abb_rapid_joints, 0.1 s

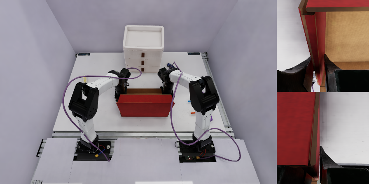R joints 24 117 83 -62 -3 25, 281 -154 20, -13 -1 -99, -1 -100 1, 8. L joints -26 110 78 -58 1 -26, 277 147 37, -1 -2 -100, 0 -100 2, 18. Camera -117 27 853, 51 1 -86, 0 -100 -2
T_ROB_R: MoveAbsJ [24.4,117.4,82.7,-61.6,-3.2,24.6], vmax, fine, tool0;
T_ROB_R: g_MoveTo 8.1;
T_ROB_L: MoveAbsJ [-26.3,110.2,78.0,-57.8,1.1,-26.1], vmax, fine, tool0;
T_ROB_L: g_MoveTo 17.9;

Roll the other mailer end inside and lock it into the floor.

T_ROB_R: MoveAbsJ [24.4,117.3,82.3,-61.4,-3.0,24.0], vmax, fine, tool0;
T_ROB_R: g_MoveTo 0.0;
T_ROB_L: MoveAbsJ [-25.6,111.0,75.9,-55.9,0.3,-25.5], vmax, fine, tool0;
T_ROB_L: g_MoveTo 0.0;
